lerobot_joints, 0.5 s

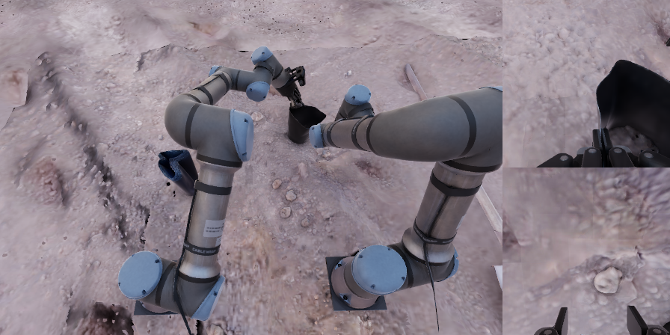R joints -79 -113 -119 -32 88 -169, 553 -337 78, 12 0 -99, -1 100 0, 56. L joints -107 -143 -62 -58 54 75, 706 -209 137, -6 -59 -81, -100 8 2, 5. Camera -143 7 1046, 52 1 -86, -2 -100 -2
{"right_j1.pos": -78.6, "right_j2.pos": -112.7, "right_j3.pos": -118.9, "right_j4.pos": -31.9, "right_j5.pos": 88.4, "right_j6.pos": -169.4, "right_grip.pos": 64, "left_j1.pos": -106.6, "left_j2.pos": -142.9, "left_j3.pos": -61.7, "left_j4.pos": -57.6, "left_j5.pos": 54.4, "left_j6.pos": 74.9, "left_grip.pos": 5}

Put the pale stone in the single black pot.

{"right_j1.pos": -77.0, "right_j2.pos": -111.2, "right_j3.pos": -121.9, "right_j4.pos": -28.9, "right_j5.pos": 89.0, "right_j6.pos": -174.5, "right_grip.pos": 64, "left_j1.pos": -106.6, "left_j2.pos": -142.9, "left_j3.pos": -61.7, "left_j4.pos": -57.6, "left_j5.pos": 54.4, "left_j6.pos": 74.9, "left_grip.pos": 0}
